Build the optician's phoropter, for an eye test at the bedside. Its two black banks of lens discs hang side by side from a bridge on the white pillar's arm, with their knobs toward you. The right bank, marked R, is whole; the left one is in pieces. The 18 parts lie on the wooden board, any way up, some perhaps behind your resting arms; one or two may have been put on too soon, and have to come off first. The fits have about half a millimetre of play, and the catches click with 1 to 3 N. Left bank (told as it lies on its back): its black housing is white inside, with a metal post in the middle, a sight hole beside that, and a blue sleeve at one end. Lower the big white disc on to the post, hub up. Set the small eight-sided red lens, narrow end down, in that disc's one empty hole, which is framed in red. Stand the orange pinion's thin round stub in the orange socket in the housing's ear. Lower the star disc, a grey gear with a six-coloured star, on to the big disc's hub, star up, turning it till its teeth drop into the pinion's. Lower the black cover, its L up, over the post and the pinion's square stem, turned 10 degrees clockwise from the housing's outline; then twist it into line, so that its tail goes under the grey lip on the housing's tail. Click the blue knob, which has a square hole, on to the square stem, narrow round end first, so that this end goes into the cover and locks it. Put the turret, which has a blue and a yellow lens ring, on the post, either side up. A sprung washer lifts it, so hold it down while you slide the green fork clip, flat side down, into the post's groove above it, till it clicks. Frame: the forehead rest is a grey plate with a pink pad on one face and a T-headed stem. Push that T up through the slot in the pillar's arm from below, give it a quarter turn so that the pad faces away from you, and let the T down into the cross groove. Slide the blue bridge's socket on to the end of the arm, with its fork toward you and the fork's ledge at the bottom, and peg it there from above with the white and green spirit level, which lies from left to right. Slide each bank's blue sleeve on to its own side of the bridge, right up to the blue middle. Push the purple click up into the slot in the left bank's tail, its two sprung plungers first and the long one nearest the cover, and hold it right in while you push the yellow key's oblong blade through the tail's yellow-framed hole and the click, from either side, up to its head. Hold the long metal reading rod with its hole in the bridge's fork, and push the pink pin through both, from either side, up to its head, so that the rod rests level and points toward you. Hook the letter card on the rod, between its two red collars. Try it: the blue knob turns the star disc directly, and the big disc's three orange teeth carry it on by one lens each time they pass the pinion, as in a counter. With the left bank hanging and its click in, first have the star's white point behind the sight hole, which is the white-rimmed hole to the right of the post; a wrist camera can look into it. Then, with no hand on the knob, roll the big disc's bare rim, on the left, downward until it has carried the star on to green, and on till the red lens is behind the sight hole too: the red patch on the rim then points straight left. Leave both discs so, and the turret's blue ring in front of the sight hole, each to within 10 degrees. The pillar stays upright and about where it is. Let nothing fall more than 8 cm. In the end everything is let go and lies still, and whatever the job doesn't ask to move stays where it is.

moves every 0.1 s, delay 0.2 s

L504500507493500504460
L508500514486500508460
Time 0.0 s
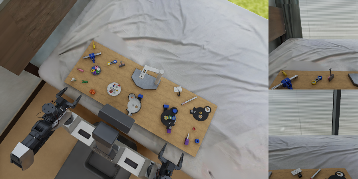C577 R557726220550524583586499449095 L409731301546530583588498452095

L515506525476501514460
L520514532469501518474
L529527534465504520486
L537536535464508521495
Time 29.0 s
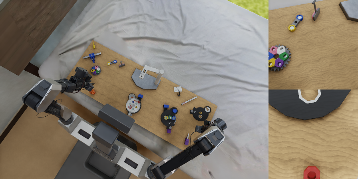C577 R621796241500600500596500472039 L429759322530590531573499432025

R498510500
R498508500
R498506500499500501461
R499504500499500500461
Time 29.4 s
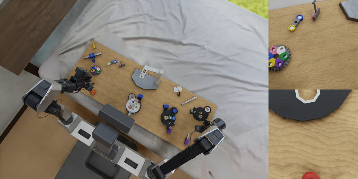C577 R621798242501600501596500471039 L429759322530590531573499432025

R499503500499500500476
R499502501
R500502501
R500502501
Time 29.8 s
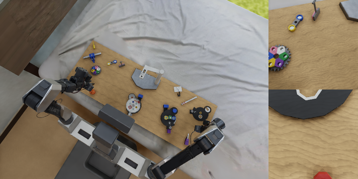C577 R621799241500600500596500471000 L429759322530590531573499432025

R499502500
R499502500
R499502499
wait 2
R499501500500500500540
R500501500500500500540
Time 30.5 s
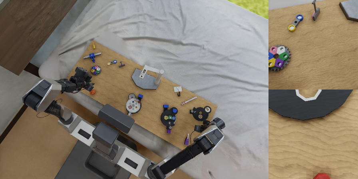C577 R621799242501600500596499471000 L429759322530590531573499432025

R501501499500500500529
R502501498500501500510
R503501498
R503501498
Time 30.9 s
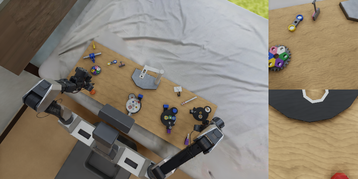C577 R619799243499600500596501472039 L429759322530590531573499432025

R503502497
R502502497
R502502497
R503502497
R503502498
R503502498
R502502497
R502502497
R503502498
R503501498
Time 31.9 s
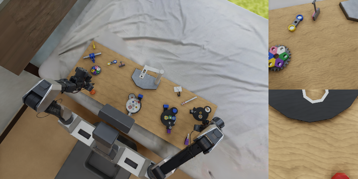C577 R619799243499600500596501472040 L429759322530590531573499432025

R504494497
R506486497501500498500
R504477495
R501469495501500499500
R501469493
R502474490
R501483491
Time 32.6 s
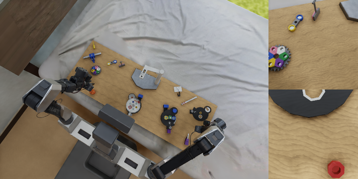C577 R619794241499600500596501472040 L429759322530590531573499432025

R501490496
R502493500
R502494500
R502494500
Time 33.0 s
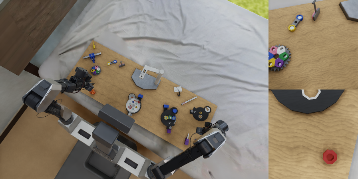C577 R619790238499600500596501472040 L429759322530590531573499432025

R502494500
R501495500
R501498500
hold
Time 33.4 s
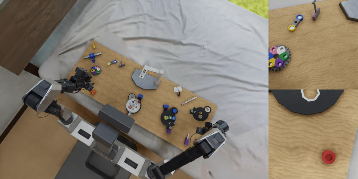C577 R619789238500600500596500472040 L429759322530590531573499432025

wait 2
R508508502500501500500
R514515504499502500500
R512515503
R506517501
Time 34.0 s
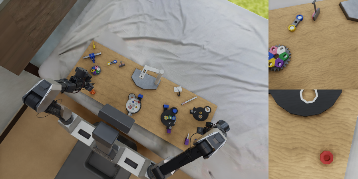C577 R621789239501600501596499471040 L429759322530590531573499432025

R506515501499502501500
R507515502
R505514501
R504512501
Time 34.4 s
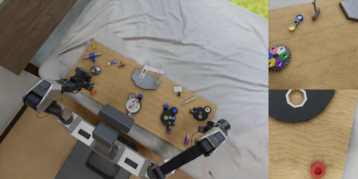C577 R625793240501600501595500470040 L429759322530590531573499432025

R502508500
R501508500
R500509501
R500510502
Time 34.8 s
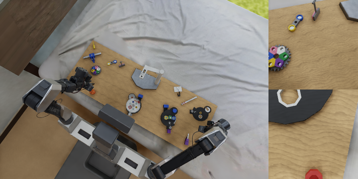C577 R626796241500600500595500470040 L429759322530590531573499432025

R500510502
R500507501500500499460
R500504500500500499460
R500502500500500500475
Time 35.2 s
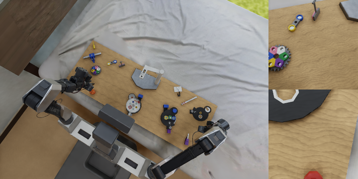C577 R627799240500600500595500469033 L429759322530590531573499432025

R500501501500500500483
R500503500
R499503500
R499502500
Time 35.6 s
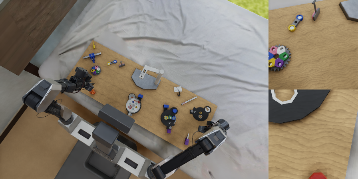C577 R627799241501600501595500469000 L429759322530590531573499432025

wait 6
R500501501500500500540
R500501500500500500540
R497502500500500502530
R499500499500500501509
R501498500
